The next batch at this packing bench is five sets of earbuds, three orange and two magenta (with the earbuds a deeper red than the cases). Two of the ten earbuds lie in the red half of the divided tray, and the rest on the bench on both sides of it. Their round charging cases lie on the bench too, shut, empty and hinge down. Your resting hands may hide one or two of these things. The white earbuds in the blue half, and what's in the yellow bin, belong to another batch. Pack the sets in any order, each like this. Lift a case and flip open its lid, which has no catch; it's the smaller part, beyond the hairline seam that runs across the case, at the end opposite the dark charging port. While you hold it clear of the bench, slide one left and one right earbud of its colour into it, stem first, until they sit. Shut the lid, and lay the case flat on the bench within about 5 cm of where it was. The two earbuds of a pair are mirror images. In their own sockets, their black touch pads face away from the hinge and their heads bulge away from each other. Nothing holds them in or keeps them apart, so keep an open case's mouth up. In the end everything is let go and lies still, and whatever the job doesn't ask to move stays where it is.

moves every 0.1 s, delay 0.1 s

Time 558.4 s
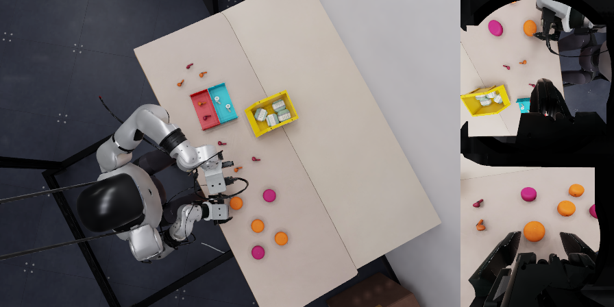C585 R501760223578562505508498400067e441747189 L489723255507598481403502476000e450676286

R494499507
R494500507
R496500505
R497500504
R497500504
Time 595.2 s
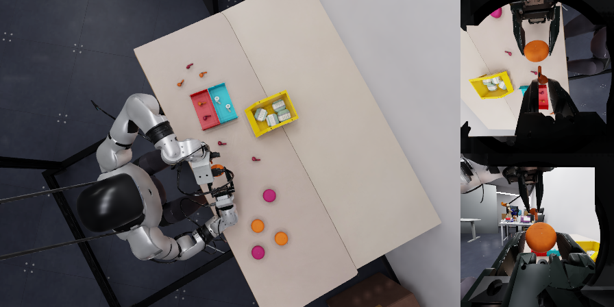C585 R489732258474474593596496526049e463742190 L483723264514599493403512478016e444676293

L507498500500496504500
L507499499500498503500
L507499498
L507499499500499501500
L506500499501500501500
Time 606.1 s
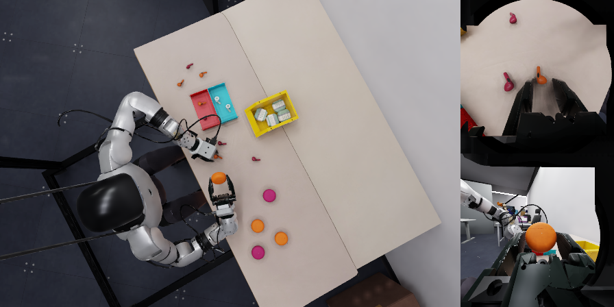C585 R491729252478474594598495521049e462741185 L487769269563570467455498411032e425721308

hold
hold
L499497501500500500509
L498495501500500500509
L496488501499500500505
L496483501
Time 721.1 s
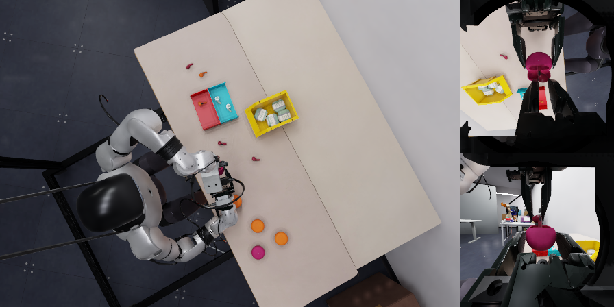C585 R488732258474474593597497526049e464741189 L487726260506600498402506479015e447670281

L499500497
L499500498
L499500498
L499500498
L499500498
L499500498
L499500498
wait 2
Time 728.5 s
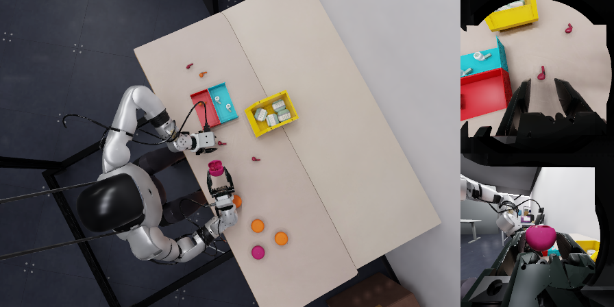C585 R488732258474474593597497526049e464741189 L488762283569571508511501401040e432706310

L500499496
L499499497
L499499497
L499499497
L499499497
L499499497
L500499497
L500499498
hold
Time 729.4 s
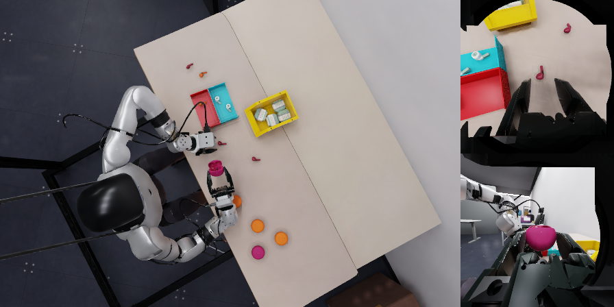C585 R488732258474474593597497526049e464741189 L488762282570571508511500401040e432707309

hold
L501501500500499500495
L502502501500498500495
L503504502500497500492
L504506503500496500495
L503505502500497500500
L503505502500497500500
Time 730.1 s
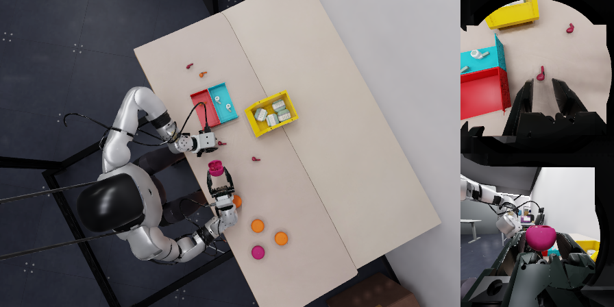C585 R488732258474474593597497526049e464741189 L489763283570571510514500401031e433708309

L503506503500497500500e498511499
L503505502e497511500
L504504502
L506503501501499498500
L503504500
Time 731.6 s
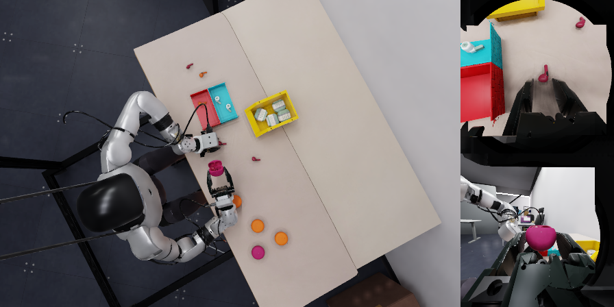C585 R488732258474474593597497526049e464741189 L490769284569571513519500402031e432716308

L501503499
L501503499
L500503499
L499504499e496508499
L499504498e495509499
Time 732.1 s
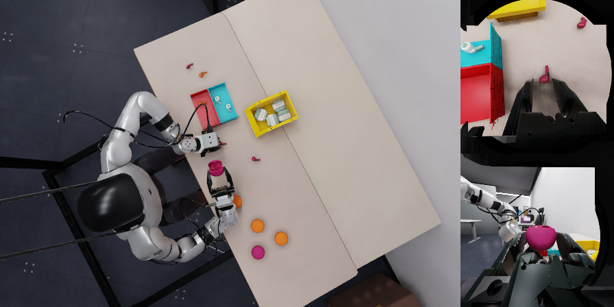C585 R488732258474474593597497526049e464741189 L491769284570570513519500402031e432717308

L500500500500500500500
hold
hold
hold
L500500499500500500495
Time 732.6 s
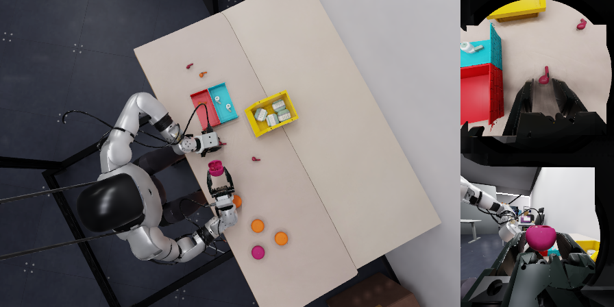C585 R488732258474474593597497526049e464741189 L491769284570570513519499402031e431719308

L500500499500500500495
L500500499500500500490
L500500499500500500490
L500500499500500500490
L500500499500501500491
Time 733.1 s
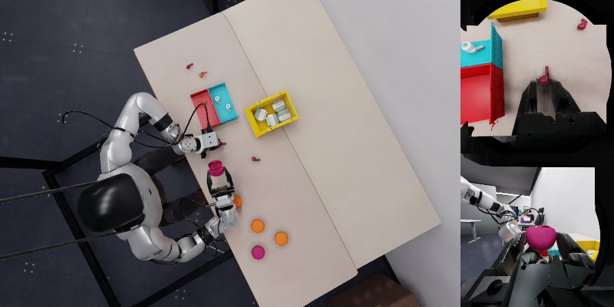C585 R488732258474474593597497526049e464741189 L491769284570570514520500402018e431719308

L500500498500501500492
L500500499500501500493
L500500499500500500495
L500496499500500500505
L499492499
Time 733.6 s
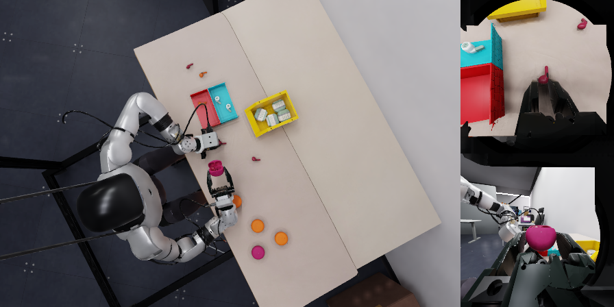C585 R488732258474474593597497526049e464741189 L491769284570570514519500402016e431718308

L497482498501506501500
L495473498503510501500
L492468495505516502500
L490468492505519503500
L491468492505520504500
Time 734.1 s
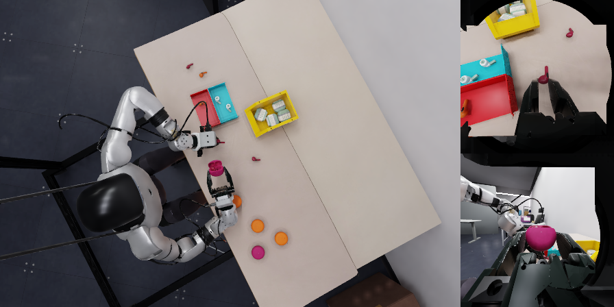C585 R488732258474474593597497526049e464741189 L490759284572569509506506400016e429710310

L492469492504520505500
L493468492504520505500
L494468494504520506500
L494468494504520507500
L495469496504519509500
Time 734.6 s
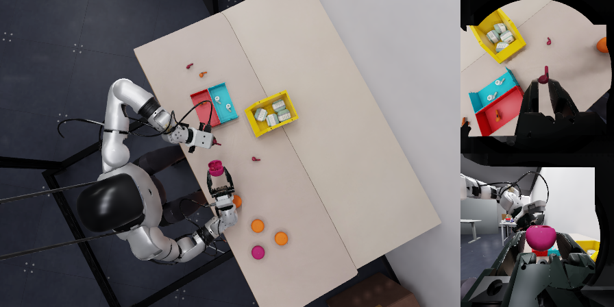C585 R488732258474474593597497526049e464741189 L488743281568573492474514404016e425696311

L496470497505517510500
L496470497505517510500
L497475494505517511500
L500478493506516511500
L503481491507515511500
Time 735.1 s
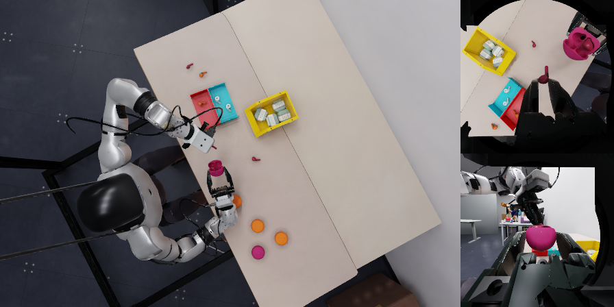C585 R488732258474474593597497526049e464741189 L486730277553582480445516418016e428687308

L505482491507515511500
L506484490508514511500
L507485490509513510500
L506487490509513510500
L506489492509512511500
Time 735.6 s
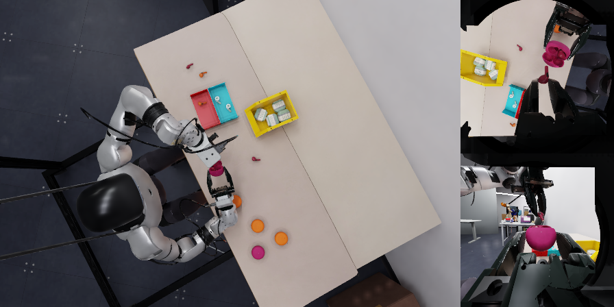C585 R488732258474474593597497526049e464741189 L487723270532592479422513439016e439680300

L507493494509511510500
L507496495509510508500
L505498499506506505500
L505499499505505504500
L504500498505505504500
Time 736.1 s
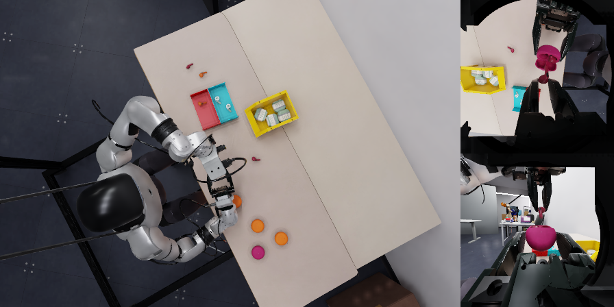C585 R488732258474474593597497526049e464741189 L488722265515598486411507455016e445674291

L505500498505504503500
L505500499504503502500
L505501498505504503500
L504500498505505503500
L505500500504503502500
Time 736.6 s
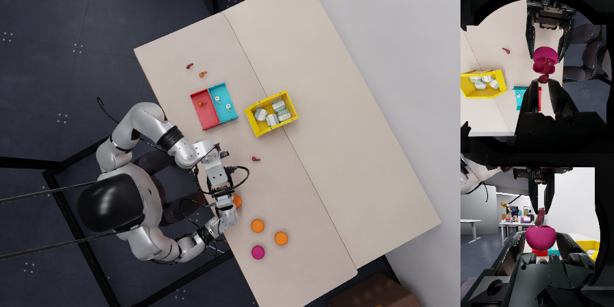C585 R488732258474474593597497526049e464741189 L488723263507599491407503465016e448674287

L505499501503501500500
L504498501502500500500
L504497502
L504497502
L504497502
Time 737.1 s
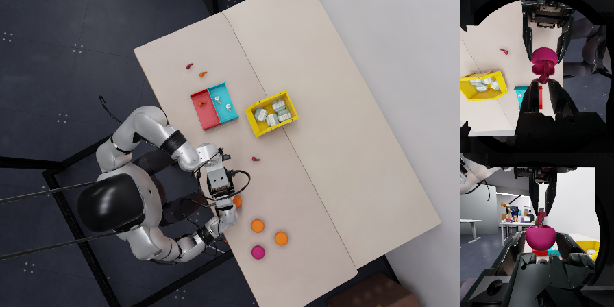C585 R488732258474474593597497526049e464741189 L488724262504600494405502468016e449673284

L503497502
L503497502
L503497502
L503497502
L503497502
L503497502
L503497502
L503497502
L502497502
L501498501
L501499501
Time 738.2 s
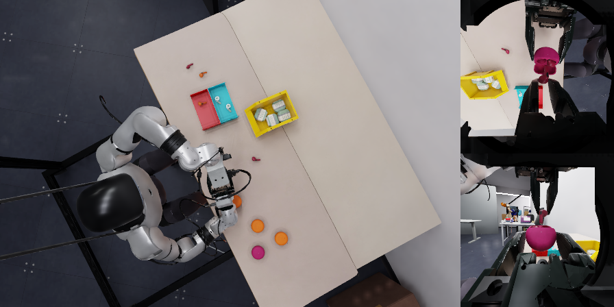C585 R488732258474474593597497526049e464741189 L489723263505600495406503467016e449673284

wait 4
L501502499
L501504497
L501506496
L501507494
L500506493
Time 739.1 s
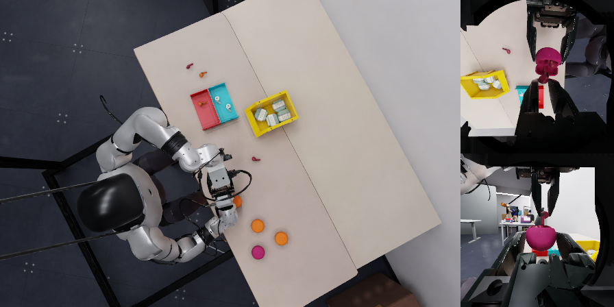C585 R488732258474474593597497526049e464741189 L490725263506600496406504467016e450674283

L500505494
L500503494
L500502494
L500501494
L500501494
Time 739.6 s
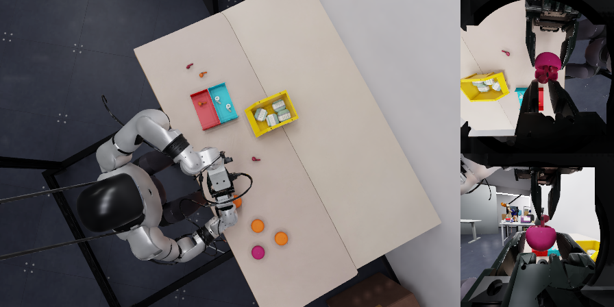C585 R488732258474474593597497526049e464741189 L490726261506600496405504468016e451674282

L500501495
L500500496
L499500497
L499500497
L499501497
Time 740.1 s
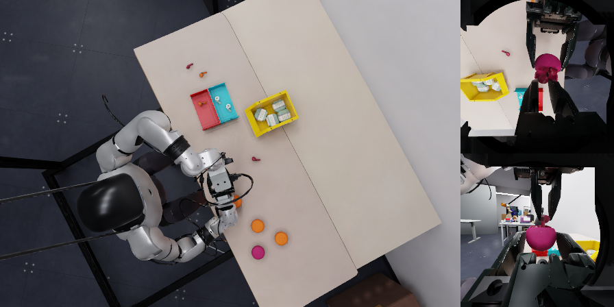C585 R489732258474474593597497526049e464741189 L491726260505600496406504467016e452675282

L499500497
L499500497
L499500497
L499500497
L499501497
L499500497
L500500497
L499500498
L499500498
L499500498
L500500498
L499500498
L500500498
L499500498
L499500498
L499500498
L499500498
L499500498
L500500498
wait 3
L500501498500501499500
L500501497
L500502497
L500502498
L500503497
L500504497499501500500
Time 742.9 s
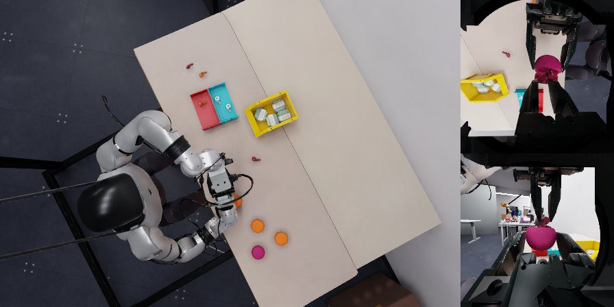C585 R489731258474474593597497526049e464741189 L491727260506600496406504467016e452675282

L500504498497501499500
L500503499495501499500
L500502499495501499500
L501503499496501499500
L501502499497501499500
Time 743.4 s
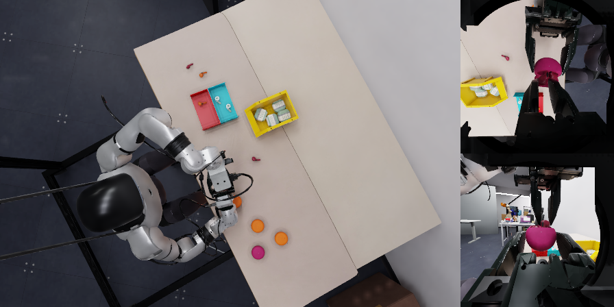C585 R489731258474474593597497526049e464741189 L491728259507599490406503467016e452677284

L501502499
hold
hold
hold
hold
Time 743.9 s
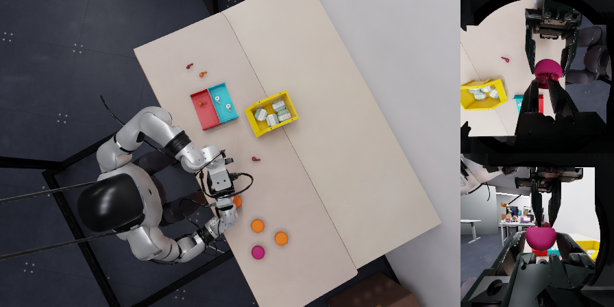C585 R489732258474474593597497526049e464741189 L491729259507599488405503467016e452677285

L501500501500500499514
hold
L501500502
L500501504501498501492
L501502503501498501491
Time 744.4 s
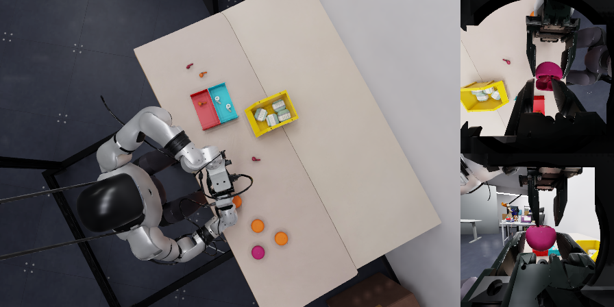C585 R488732258474475593596498527049e464741189 L492729258508599487405504469027e452677285

L502502503501498501494
L502503504
L503503505
L502502506
L502500508
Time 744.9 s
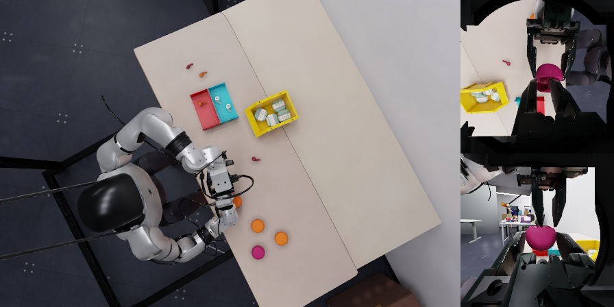C585 R488732258474475593596498526049e464741189 L492729257508599485405503469020e452678285

L501498509
L501496510
L498493512499499498495
L495492514497501498495
L492494511495503498492
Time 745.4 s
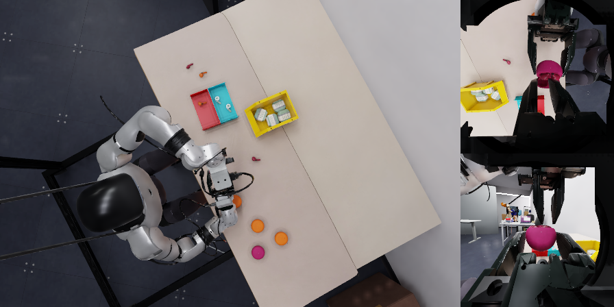C585 R488732258474474593597498526049e464741189 L492727259508598484405503469017e451677286

L492498506495504499493
L492499504494504499494
L493500503496502500495
L494501502496502500495
L495501502497502500500
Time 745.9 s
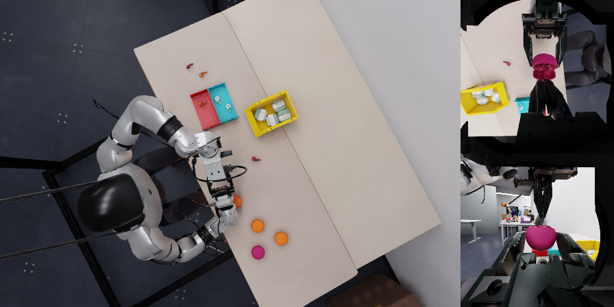C585 R488732258474474593597498526049e464741189 L489725261510596475403503474001e446677293

L497501503
L498501502
L499502502
L499502503500499501505
L499502503
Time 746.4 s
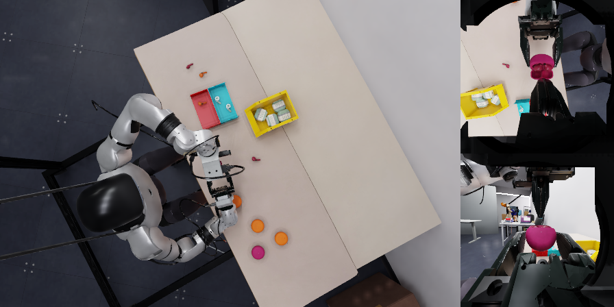C585 R488732258474474593597498526049e464741189 L488725261510596472403503476000e445678294

L500501503
L500501503
L500501503
L500501503
L500502503
L500502502
L500501502
L499501502
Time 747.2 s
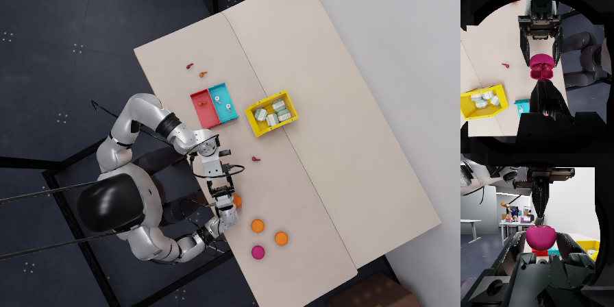C585 R488732258474474593597498526049e464741189 L488725261509595472403502476000e445678295

L499501502
L499501502
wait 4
L500504504497499499500
L499508507493499498500
L499511508490500497500
L498512506489502497500
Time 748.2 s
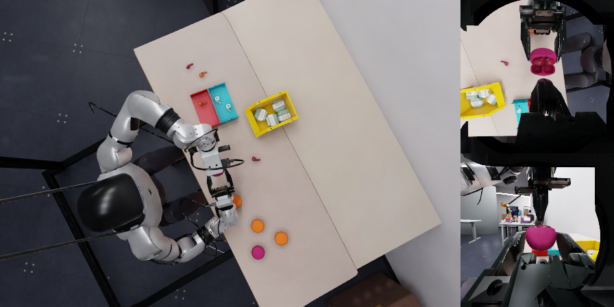C585 R488732258474474593597498526049e464741189 L487728265511594468404502473000e443680297

L500511501491503496500
L501511496493503496500
L502507492496503497500
L503503491497502498500
L503497491
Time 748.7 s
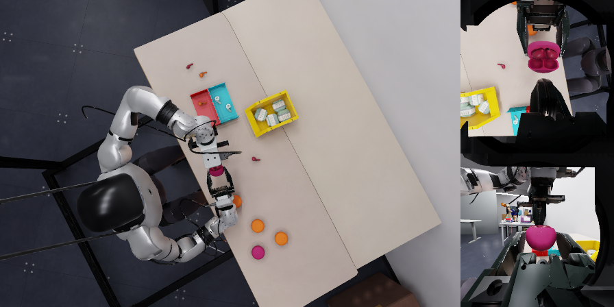C585 R488732258474474593597498526049e464741189 L487733266513590458403502474000e440685302

L502493491
L502490493
L502488493
L503489492500500499500
L503489490501501500500
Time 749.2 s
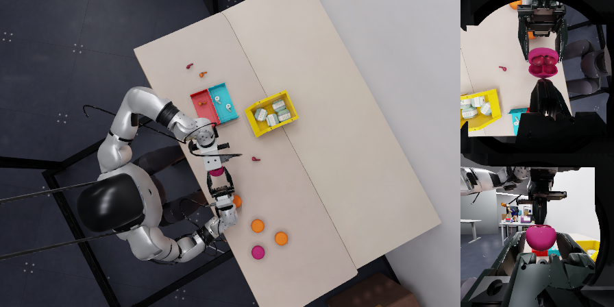C585 R488732258474474593597497526049e464741189 L487731264513590458403502474000e441684301

L503491487502501500500
L503492486503502500500
L503493485504502500500
R498499501 L502494484503503500500
R497497502 L501497485503502501500
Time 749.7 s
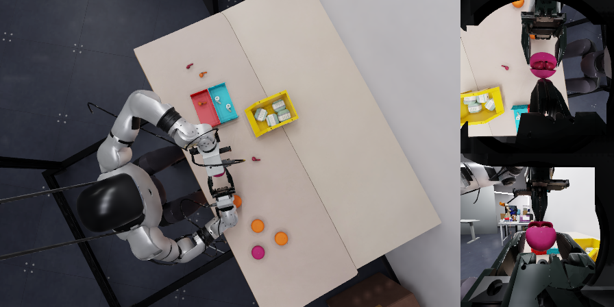C585 R489732257476476594597499525049e464741188 L489728261512592464404502473000e444681297

R497497502 L501498489504501502500
R498497501 L502496491505501501500
R498497501 L502496490505501501500
R498498501 L501496491505501501500
R498498501 L501495492505501502500
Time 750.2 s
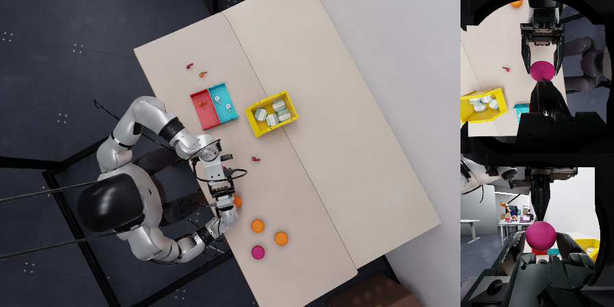C585 R489732257475475594597499525049e464741189 L490727257511595471404503474000e447678292

R498498501 L500493494506501502500
L502490497507499502500
L502489500506499501500
L502490502505498500500
L502493503503499500500
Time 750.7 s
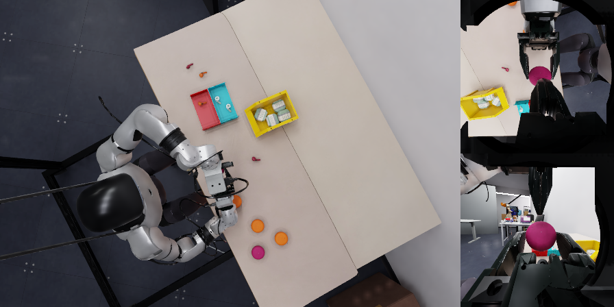C585 R489732258474474593597497526049e464741189 L489723254507597479403501476000e449675286

L502497502
L503499502
L503499501
L502499501
L502499501
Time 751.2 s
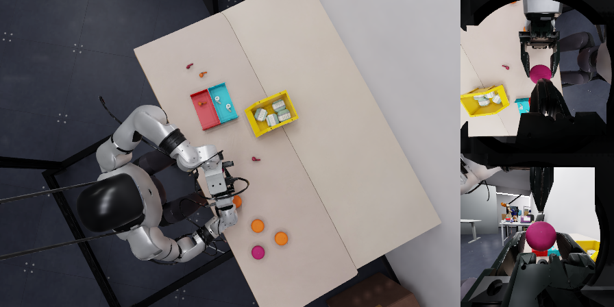C585 R488732258474474593597497526049e464741189 L489722255506598480403501475000e449674285

L502499501
L502499501
L502499501
L502499501
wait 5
R501504497498502501490
R502508494496504501490
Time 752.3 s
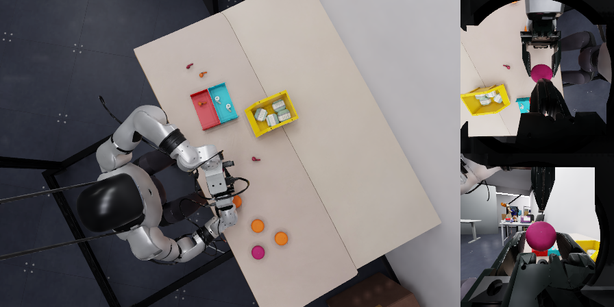C585 R488732258475475593597498526049e463741188 L490722255507598481403502475000e449674285

R509514489492508502490
R516518485488511502490
R526518483485513503490
R532515484485514503490
R537513484484515503490
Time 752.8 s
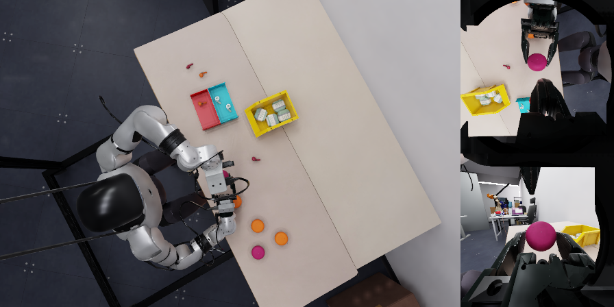C585 R494739252488489599599504512049e462739183 L490722255507598481403502475000e449674285

R539512484484515504490
R541511483484515504490
R543511483484516504490
R543512482484516504490
R543512481483516504490
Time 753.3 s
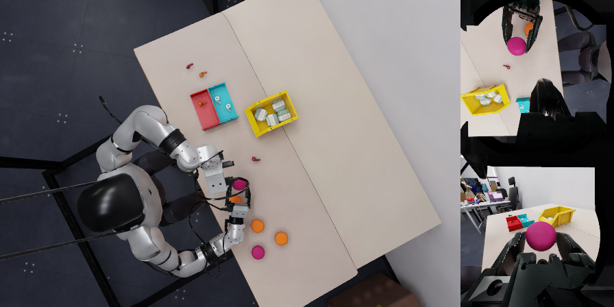C585 R510744246509512599599509490049e466734179 L490722255507598481403502475000e449674285

R543512480483517504490
R543512480483517504490
R542514480483517504490
R541516480483516504490
R534522481483516504490
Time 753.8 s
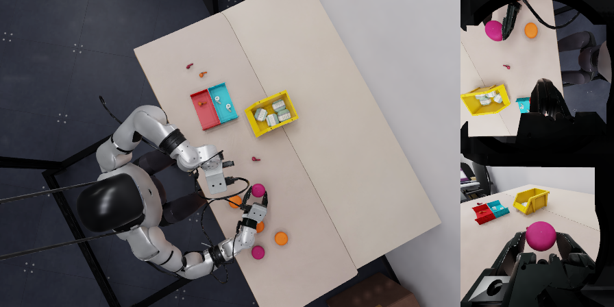C585 R527749240528536589594509466049e472729180 L490722255507598481403502475000e449674285

R529526483484516504490
R521529487485514504490
R516526491488512503490
R511519492491509502490
R510514493493507501490
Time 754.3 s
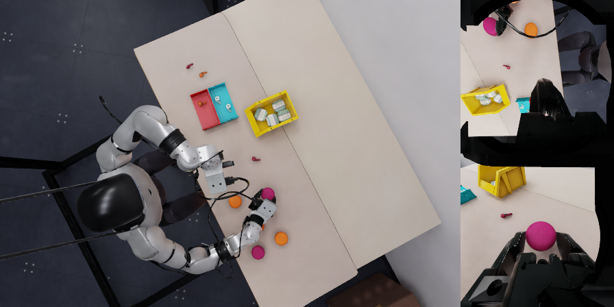C585 R535760236541555573585505448049e476728184 L490722255507598481403502475000e449674285

R509512494494506500490
R509511495495505500490
R508509495496504500490
R507507495497504499490
R507505495497503499490
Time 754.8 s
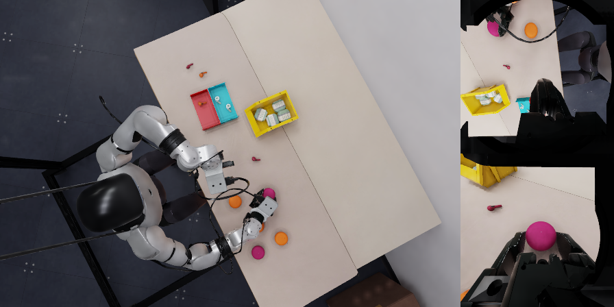C585 R537766235544561566582503443049e477729187 L490722255507598481403502475000e449674285

R506502496498502499490
R505503496
R505502497
R505501497
R505500497
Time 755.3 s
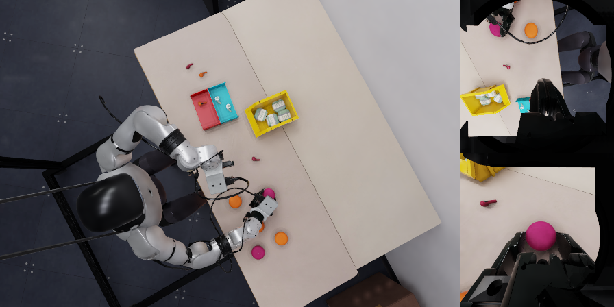C585 R537769235544562564581503442049e477730188 L490722255507598481403502475000e449674285

R505498498500501498520
R505498497500501499520
R504498497499501499516
R504498497
R504497498
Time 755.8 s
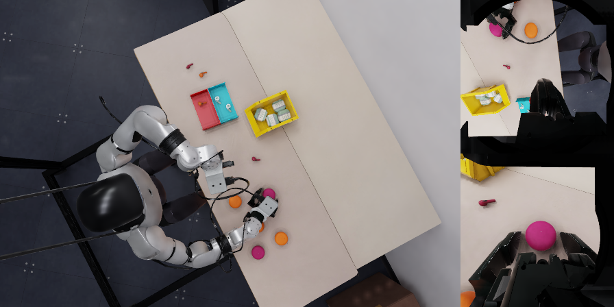C585 R538769235545562565581502442067e477730188 L490722255507598481403502475000e449674285

R504497498
R504497498
R504497498
R504497498
R504497498
R503498498
R503499497
R502499498
R502499498
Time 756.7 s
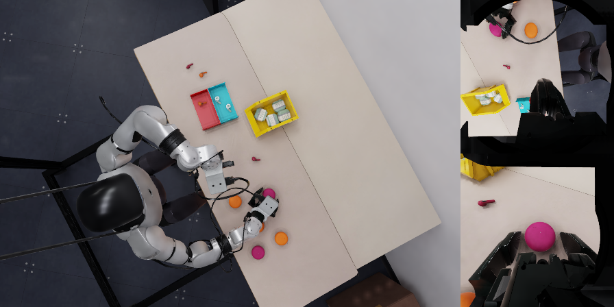C585 R538769235545562564581501442067e477730188 L490722255507598481403502475000e449674285

R502499498
R502499498
R502499498
R501499498
R501498499
R501498499
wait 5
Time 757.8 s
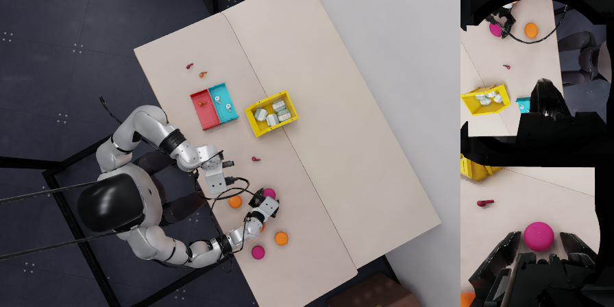C585 R538769235545562564581501441067e477730188 L490722255507598481403502475000e449674285

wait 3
R499496498
R498492497
R496482495501501500500
R494474493
R495475490501506501500
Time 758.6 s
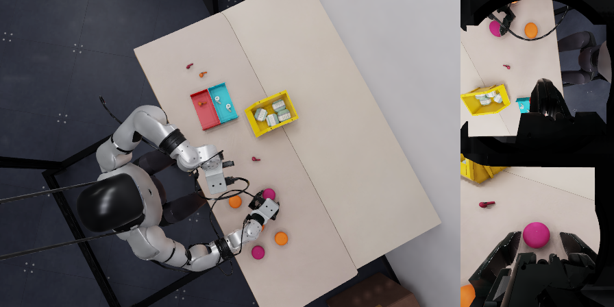C585 R538765232547562563580500441067e476729185 L490722255507598481403502475000e449674285

R496479489502510501500
R499488486502515501500
R502493483501518500500
R504496481501521500500
R504498480502522500500
